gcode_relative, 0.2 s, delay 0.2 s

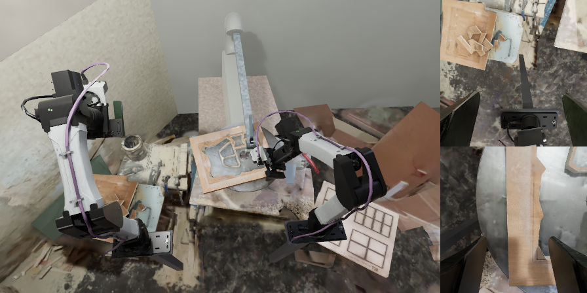R 228 -155 50, -11 65 -75, 98 18 1, 66. L 272 351 316, 48 -2 -87, -2 -100 1, 87. Camera -172 40 993, 48 -3 -87, -7 -100 -1

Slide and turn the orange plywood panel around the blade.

T1 G91 G1 X0.1 Y0.0 Z0.4 A0.0 B0.0 C0.0 S66.4
